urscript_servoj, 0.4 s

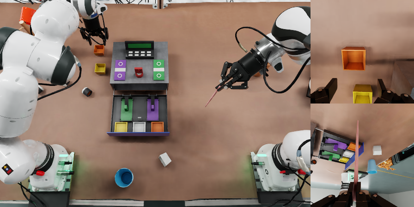R joints -3 -31 21 -152 61 96 52, 237 -220 319, -38 68 -63, -87 -50 -1, 7. L joints -45 47 38 -87 -30 109 1, 613 349 95, -24 1 -97, -1 -100 -1, 74. Camera -99 22 1033, 36 1 -93, 0 -100 -1
servoj([-0.0444, -0.5330, 0.3656, -2.6510, 1.0582, 1.6839, 0.9035]) # right
rq_move(234) # right
servoj([-0.7813, 0.8176, 0.6621, -1.5153, -0.5207, 1.8943, 0.0249]) # left
rq_move(43) # left

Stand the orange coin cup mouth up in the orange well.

rq_move(255) # right
servoj([-0.7097, 0.8812, 0.6155, -1.4487, -0.5284, 1.8947, 0.0349]) # left
rq_move(44) # left
